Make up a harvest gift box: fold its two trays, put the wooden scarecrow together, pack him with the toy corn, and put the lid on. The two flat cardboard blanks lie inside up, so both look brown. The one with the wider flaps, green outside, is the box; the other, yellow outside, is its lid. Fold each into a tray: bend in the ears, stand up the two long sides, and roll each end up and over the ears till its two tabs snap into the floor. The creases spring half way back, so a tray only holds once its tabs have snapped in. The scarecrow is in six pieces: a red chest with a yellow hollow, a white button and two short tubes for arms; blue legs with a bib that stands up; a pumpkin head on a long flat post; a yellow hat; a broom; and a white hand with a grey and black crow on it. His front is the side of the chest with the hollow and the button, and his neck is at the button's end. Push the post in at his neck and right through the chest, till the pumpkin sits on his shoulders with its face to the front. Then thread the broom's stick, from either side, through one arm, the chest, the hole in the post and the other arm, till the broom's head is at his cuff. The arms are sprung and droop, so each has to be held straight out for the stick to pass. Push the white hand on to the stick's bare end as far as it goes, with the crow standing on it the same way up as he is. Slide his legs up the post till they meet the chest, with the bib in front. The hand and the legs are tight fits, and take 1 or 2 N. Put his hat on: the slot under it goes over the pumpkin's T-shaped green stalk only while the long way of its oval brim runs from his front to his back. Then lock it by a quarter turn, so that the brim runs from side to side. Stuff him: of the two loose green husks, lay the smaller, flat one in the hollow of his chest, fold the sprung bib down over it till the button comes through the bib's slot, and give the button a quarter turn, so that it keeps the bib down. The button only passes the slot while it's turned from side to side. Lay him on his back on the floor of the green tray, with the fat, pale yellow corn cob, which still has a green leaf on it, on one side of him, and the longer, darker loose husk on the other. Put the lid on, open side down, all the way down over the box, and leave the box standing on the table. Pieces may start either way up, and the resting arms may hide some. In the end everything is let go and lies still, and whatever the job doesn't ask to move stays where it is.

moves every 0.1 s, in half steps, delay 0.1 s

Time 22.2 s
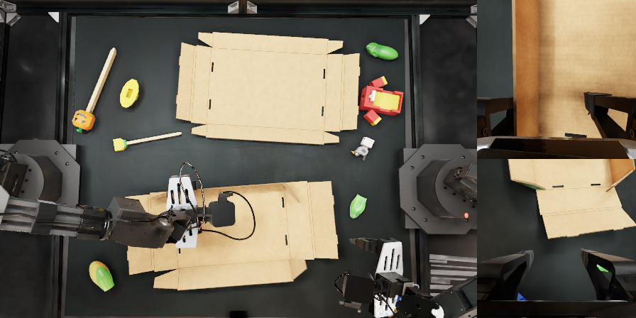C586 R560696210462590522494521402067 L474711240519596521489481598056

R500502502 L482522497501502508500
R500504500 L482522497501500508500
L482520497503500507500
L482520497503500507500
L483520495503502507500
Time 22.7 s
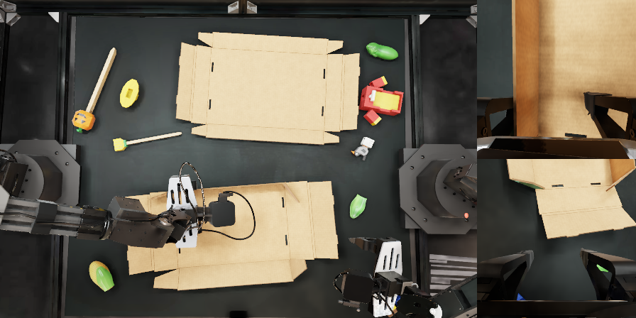C586 R560696210462590522494521403067 L474711240519596521489481598056

L482520497501502506500
R497524504 L483520495501500508500
R495550507498498500500 L482522497503500509500
R490558508 L483520495501502506500
R485552505 L482520497501502506500
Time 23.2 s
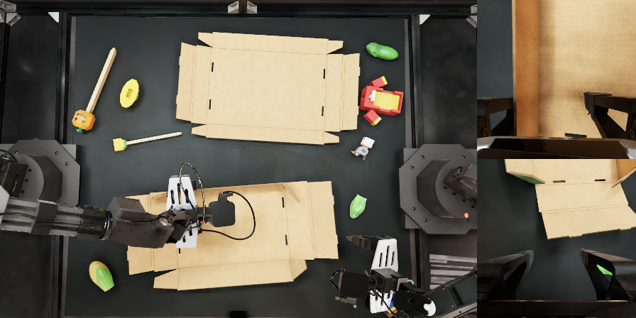C586 R559703210462590521495521402067 L474711240519596521489481598056

R460532495496514511500 L482520497503500509500
R438516485494526523500 L482522497503500509500
R424504472495534528500 L484520497501502506500
R419498463495536526500 L482522497501502506500
R422496462498538524500 L483520495501500506500
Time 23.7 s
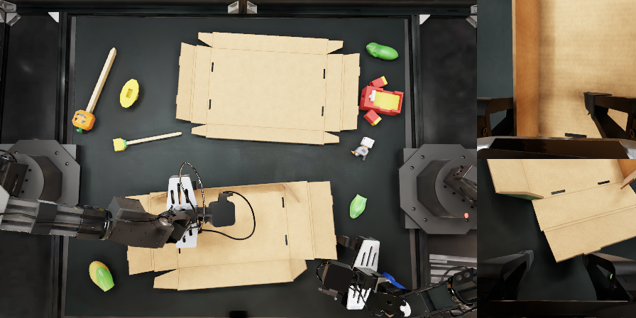C586 R548708208456586527474516405067 L474711240519596521489481598056

R422494460498542524500 L482522497503500509500
R425492466498542524500 L482522497503502509500
R427490475498542524500 L482520497501500506500
R441484487493540527500 L484520497501500506500
R450476497492536531500 L484522497501500506500
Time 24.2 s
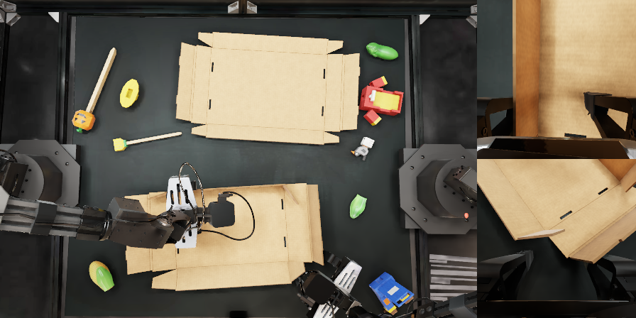C586 R535709202454579541442508419068 L474711240519596520489481598056

R466476518492532531500 L484522497503502507500
R474474530492526531500 L486520498501502506500
R479474537501516527500 L486520498501500506500
R485476540510508522500 L486520498
R480470531520500502500 L486522500503500507500
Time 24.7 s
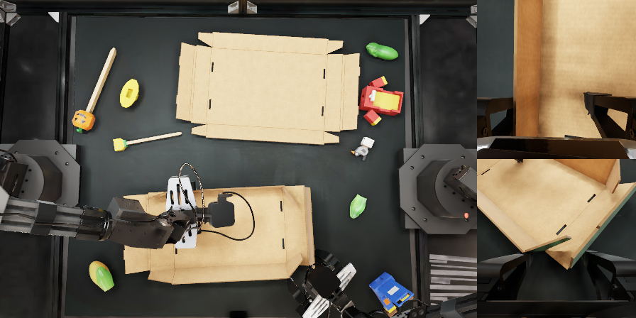C586 R532707206446570547429493429068 L474711240519596520489481598056

R476464522529494485500 L486520500503502507500
R473460515531496475500 L486520498501502506500
R471458515529498473500 L486520498501500506500
R468456510526498468500 L486520498501500506500
R466456510524498468500 L486520498501500506500
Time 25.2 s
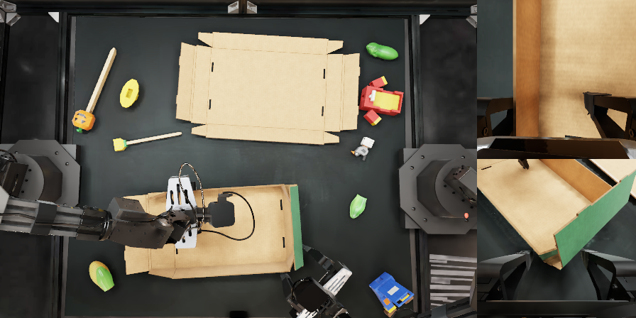C586 R528702207456568559439526425068 L474711240519596521489481598055

R462460509512500466500 L486520498501500506500
R460464509504502468500 L486520498501502506500
R466472510497504481500 L486520498501502506500
R470482507490506488500 L486520498501502506500
R471488505487506492500 L486520498501502506500
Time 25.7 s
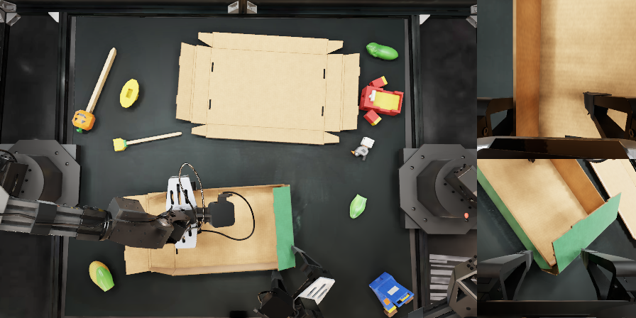C586 R523698208471573562449544426068 L474711240519596521489481598055

R469490505485506493500 L486520498501502506500
R475490504488506498500 L486520498501502506500
R477494504489504496500 L486520498501502506500
R475496504489502496500 L486520498501502506500
R475498506487500494500 L486520498501502506500
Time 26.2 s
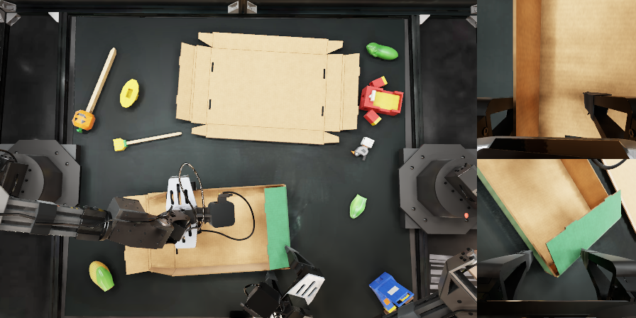C586 R520698208478579557452542423068 L474711240519596521489481598055

R477496504489500496500 L484522497501502506500
R481494505492502501500 L486520498501502506500
R483492505493504503500 L486520498503502507500
R487492504495504503500 L486520498
R485490503495504503500 L486522500501502506500
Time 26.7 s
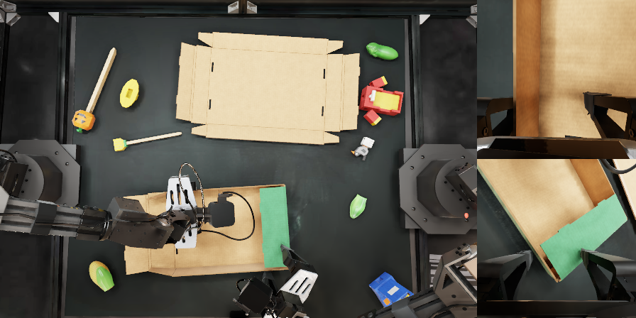C586 R519699208480582554454541421068 L474711240519596521489481598055

R487490506 L484520497501502506500
R487492506 L486520500501500506500
R487492504 L486520498501500506500
R487492504 L486520498501502506500
R487492504 L484522497503502507500
R487492504 L486520498501502506500
R483500503492498497500 L485520503501500506512
R479506502486492489500 L484520509501500506512
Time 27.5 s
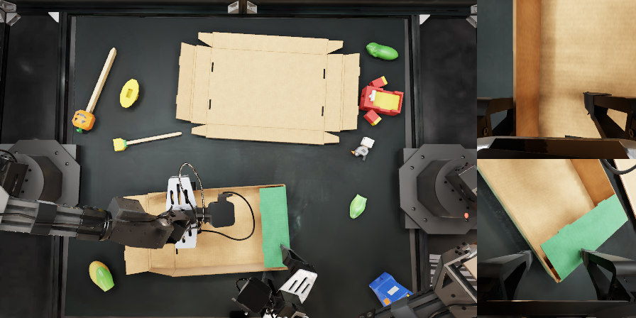C586 R519699208481583553456541420068 L474711240519596521489481598059

R486518500482484487500 L484520507501502506508
R495524495480478486500 L485522503501502506500
R510520492478474486500 L486522501501500506500
R518512489476472488500 L484522501501500506500
R516504489476472488500 L485522503503500507500
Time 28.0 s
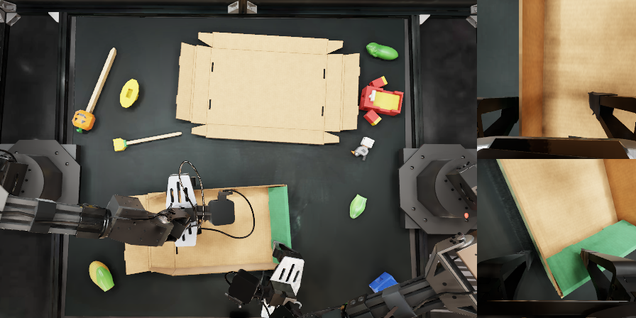C586 R519706208484591539478535409068 L474711241519596520489481598065

R512500488478472486500 L484522501503500507500
R518494491477472482500 L486522501501500506500
R522486492476474477500 L484522501501500506500
R521484494478470484500 L484522501501500506500
R518484493483464491500 L486522501501500506500
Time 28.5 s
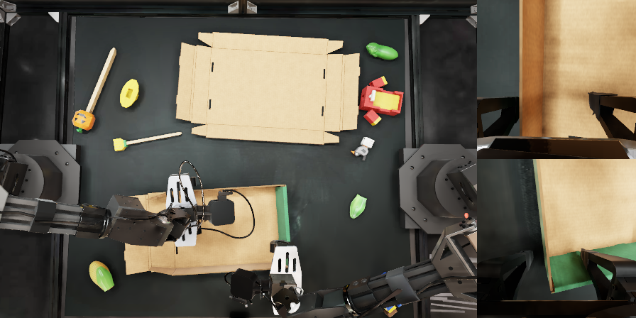C586 R522709207493597522507523403068 L474711241519596520489481598066

R515484495487460496500 L486522501503500507500
R513484496488460498500 L484522501503500507500
R514486499490460498500 L486522501501500506500
R514486499490460498500 L486522501501500506500
R512486500490460498500 L484522501503500507500
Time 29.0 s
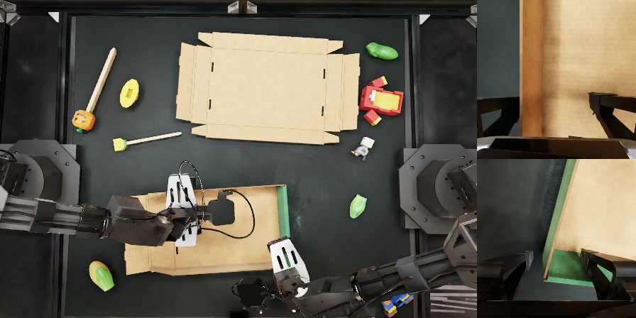C586 R525709207491599513541516410068 L474711241519596520489481598066

R512486502491462496500 L484522501503500507500
R511488504491462496500 L484522501501500506500
R511488504492462497500 L484522501501500506500
R511488508492462497500 L484522501501500506500
R511490506493460495500 L486522501503500507500
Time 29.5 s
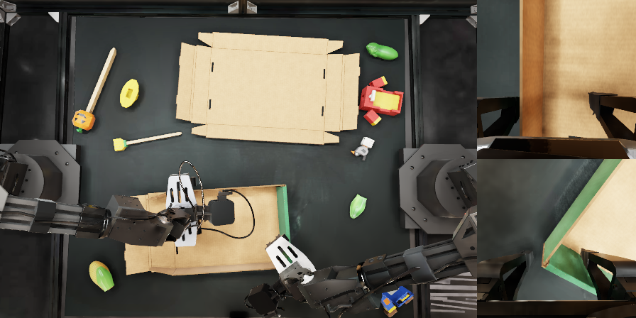C586 R528709208493600507570510429068 L474711241519596520489481598066

R509490508493460495500 L486522501503500507500
R507488507495462495500 L484522501501500506500
R500486510495460495500 L484522501501500506500
R496488513495460495500 L486522501503500507500
R494488511496478497500 L484522501503500507500
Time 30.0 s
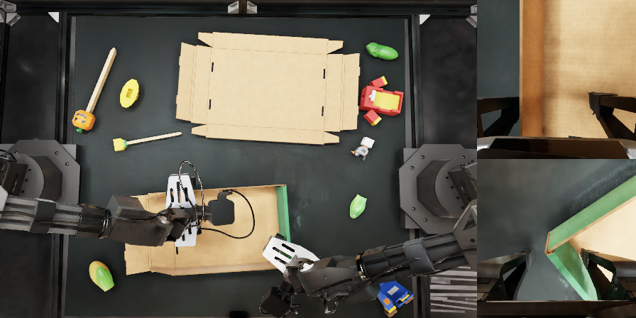C586 R530710211498600503591503458068 L474711241519596520489481598066

R488488508496480499487 L484522501501500506500
R485488505496474501487 L484522501501500508500
R485490503498476502492 L486522501501500506500
R487492504498472502485 L486522501501500506500
R485490503497464504485 L483522503503500507500
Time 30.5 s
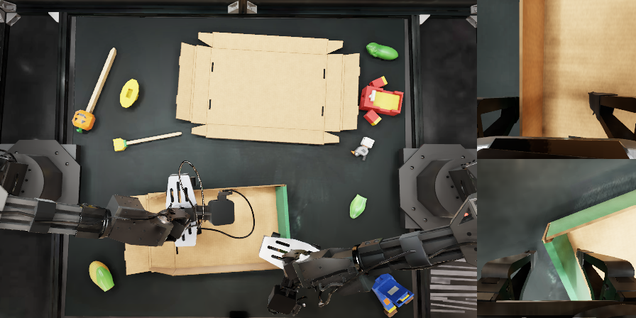C586 R529710214500600503597501477050 L474711241519596520489481598066

R487488502495460503478 L486522501503500507500
R490488500497458504485 L486522501501500506500
R494490499498466502478 L486522501501500506500
R497490495498474502484 L484522501501500508500
R499490494498486502477 L483522503503500509500
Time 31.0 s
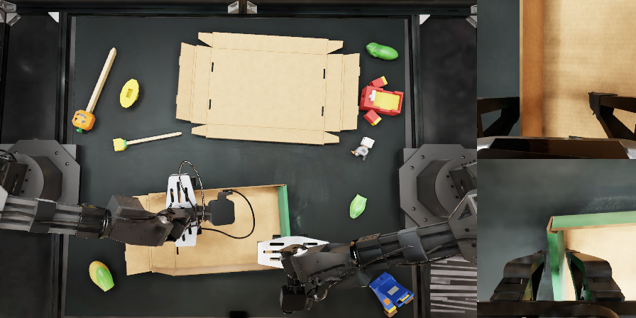C586 R527710216498600502600502506017 L474711241520596520489482598066

R501490492496496501484 L483522503503500507500
R501490492496500501491 L486520501503500507500
R497488491496502501493 L484522501503500509500
R497488491496502501493 L484522501503500509500
R499490492496502501493 L483522503503500509500
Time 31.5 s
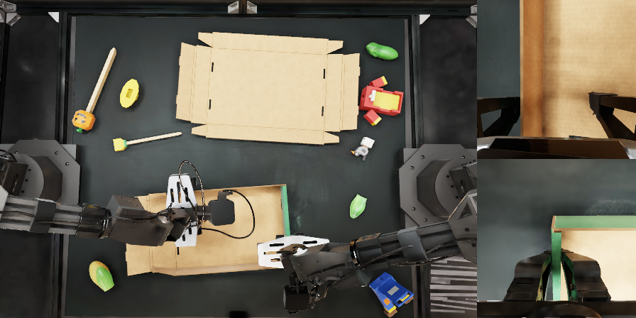C586 R528710216499600502600501509008 L474711241520596520489482598066

R497490491 L483522503503500507500
R497490493 L483522503503502507500
R499490496 L483522503503500507500
R499492496 L483522503503500509500
R498492498 L483522503503500509500
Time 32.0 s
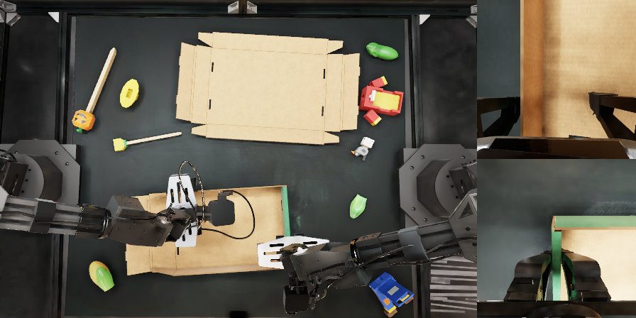C586 R528710216499600501600501508008 L474711241520596520489482598066

R498496498 L483522505503500509500
R498496498 L483522503503500509500
R498496500 L483522503503500509500
L483524505503500509500
L483522503503500509500
L483522503503500509500
L491506506501500504500
L500488510500500500500
L498462510
L498434510
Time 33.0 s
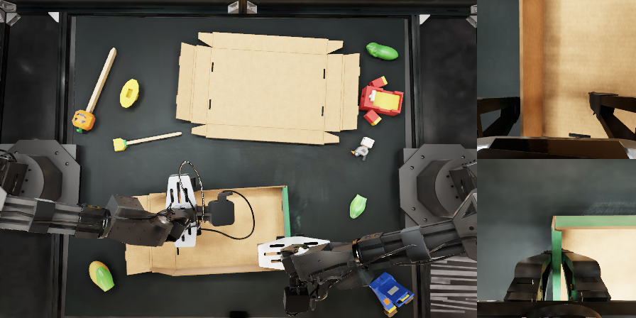C586 R528708215499600500600501508008 L473710241518596520491481598067

R498504502 L505428507
R510504502 L486440500488498490500
R518504501 L459458493476500486500
R520500502503498496540 L438470493470498485500
R515498505503498492540 L433476490468498484500
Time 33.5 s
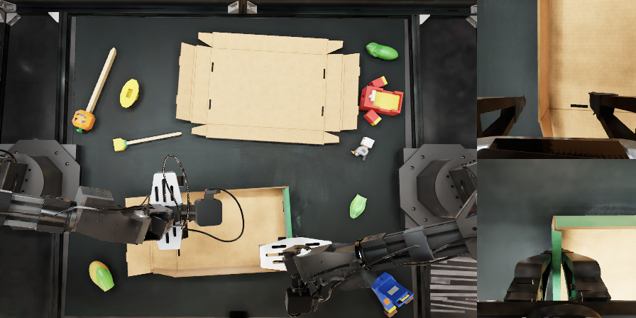C586 R529708215498600500600502509016 L466698239523597509491493599067

R505502505502498490540 L431480490468498486500
R493502503502500490532 L435482490470498487500
R491506503501500492518 L456488496479496492500
R491510506502500490507 L480496500489496496500
R489512506502500490500 L493502503
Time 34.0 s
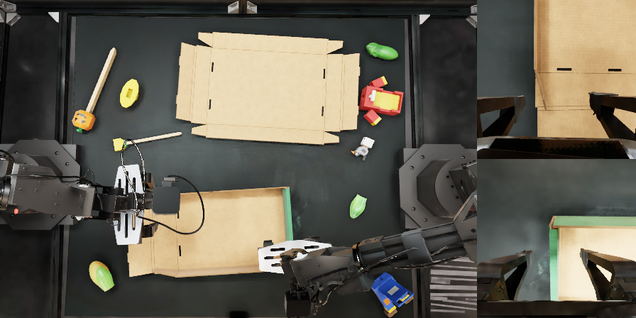C586 R528706214502600501599497510067 L454694237531595491491513599067

R486510508502500488500 L499506504
R484510507500500488500 L501504504
R484510507500500488500 L501504506
R485510505502502486500 L501504504
R495520507502502488500 L499504504
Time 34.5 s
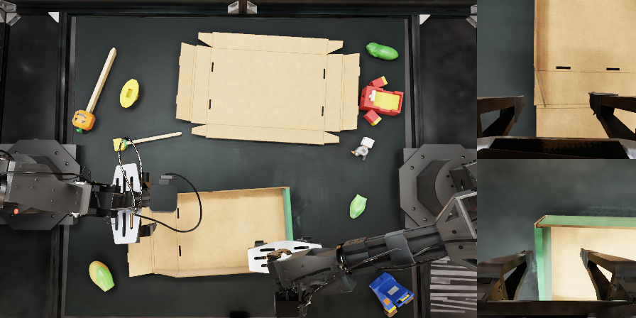C586 R524706214509600502599491509067 L454694237532594490490513599067

R503526509501500492500 L500504502
R506530509501500494500
R505526509
R510526510501500492500
R516528513502500490500
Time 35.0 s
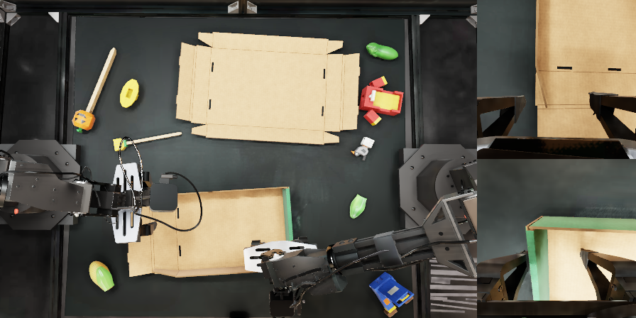C586 R524708214511599502599489509067 L454694237532594491490513599067

R516528513502502490500
R516526513501502492500
R516526511501500492500
R516526511502500490500
R516526511502500490500
R516526513503500492500
R516526513503500492500
R516526513503500492500
R516526513503502492500
R516526513503502492500
R516526513503500492500 L496522497
R516526513503500492500 L491546494500502500500
R516526511502500490500 L495554483
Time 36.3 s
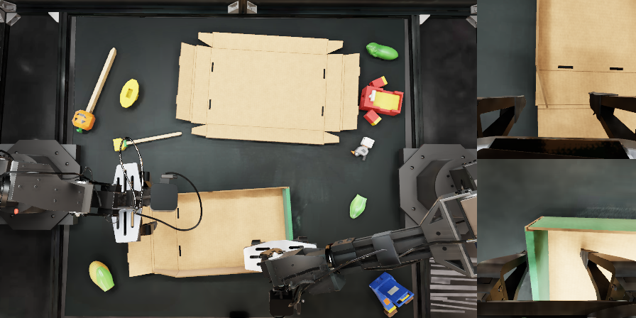C586 R524709214512599502599488509067 L454698237532594491490513599067

R516526511502500490500 L501546470
R516526511503500492500 L516528456
R516526511503500492500 L530512448
R516526513503502492500 L528464454
R516526513503500492500 L519426461503504496500
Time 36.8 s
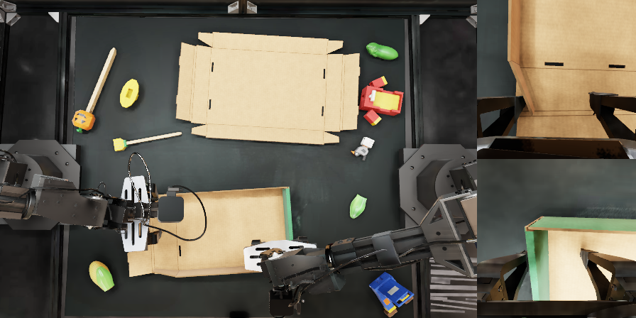C586 R524709214512599502599488509067 L456704230529595491490513599067

R516526513503500492500 L509432447514504492500
R516526513503500492500 L506454430523504486500
R516526513504502491500 L505472418527508485500
R516526513503500492500 L503482415529508485500
R518526511502500490500 L503486417529506485500
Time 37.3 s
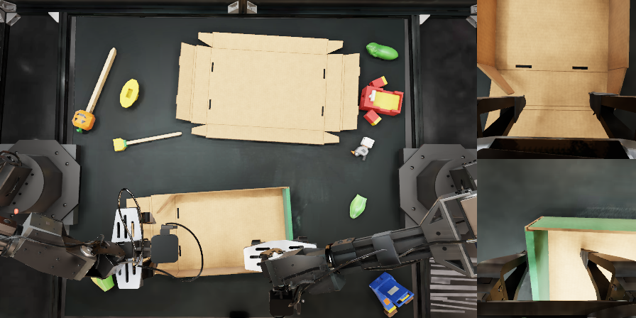C586 R524709214512599502599488509067 L455696216534594505490499599067

R518526513504500491500 L503486415529506485500
R516526513503500492500 L506486444520504489500
R516526513503500492500 L508510467512504492500
R516526513503502492500 L509534483505500493500
R516526513503500492500 L508542501
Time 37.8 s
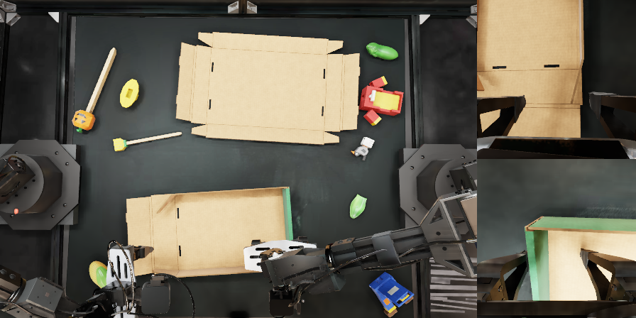C586 R524709214512599502599488509067 L455699205540590517491485599067

R514524513503500492500 L505540519
R516526513503500492500 L515522541
R516526511502500490500 L528508558
R516526511502500490500 L518466546
R516526513503502492500 L503428527
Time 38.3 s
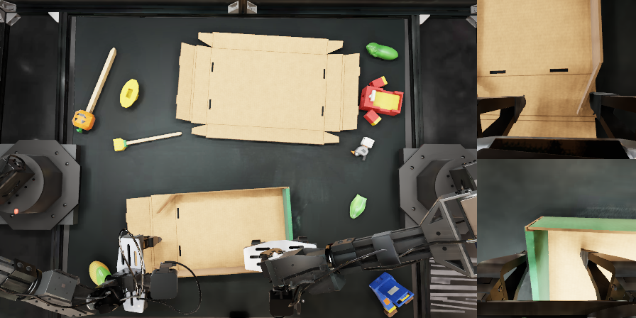C586 R524709214512599502599488509067 L458704212541590517493485599067

R518526511503500492500 L473438491502496488500
R516526511503500492500 L455468466504492480500
R514524513503500492500 L438488446506498477500
R514524513503500492500 L455494466507502483500
R516526513503500492500 L456498472509500483500
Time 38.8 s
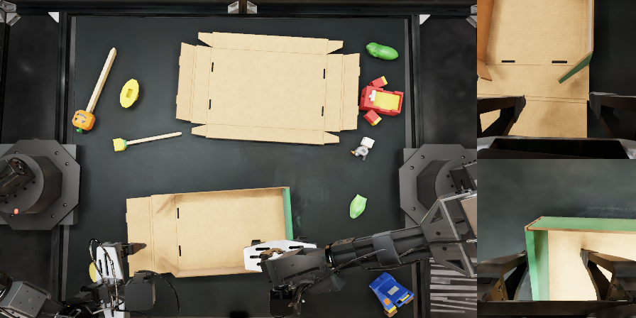C586 R524709214512599502599488509067 L449697205549585520488484598067

R518526513504502491500 L454502473509494481500
R516526513503502492500 L447504466509496481500
R516526513503500492500 L454504472509498483500
R516526515503500492500 L471510481506500487500
R516526513503502492500 L484514487504500489500
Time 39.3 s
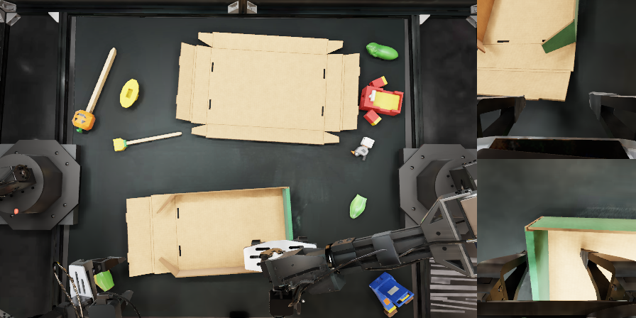C586 R524709214512599502599488509067 L439699200557578526482481596067

R516526513503500492500 L489514492502500490500
R516526513503500492500 L491512494501502492500
R516526513502502490500 L491510496503502494500
R516526513503500492500 L492510499503500494500
R516526511503500492500 L492510499503500494500
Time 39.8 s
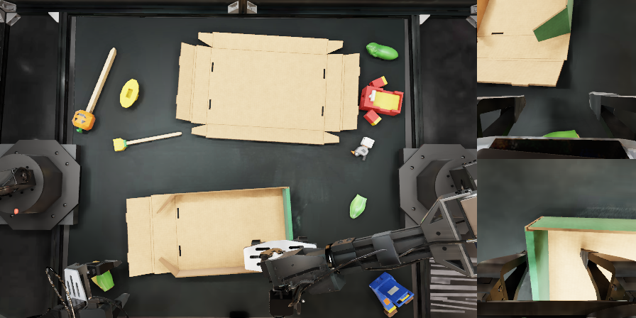C586 R524709214512599502599488509067 L436703197560576526481482596067

R518526511504500491500 L494510499503500494500
R516526513503500492500 L494506501503502494500
R516526513503500492500 L496502501
R516526513503500492500 L499498504
R516526513503502492500 L501496504
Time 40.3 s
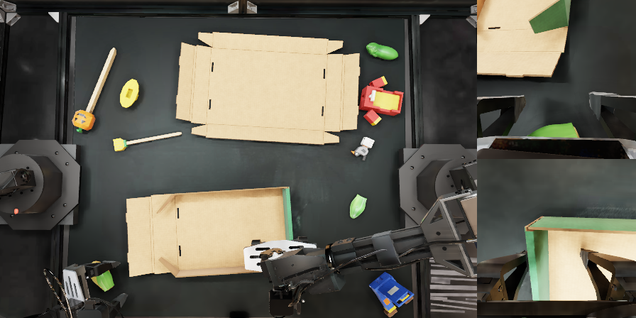C586 R524709214512599502599488509067 L435705197561575527481481596067

R514524513503500492500 L501496504
R516526513503500492500 L501496504
R516526513503500492500 L499496504
R514524513501502492500
R516526513503502492500
R516526511503500492500
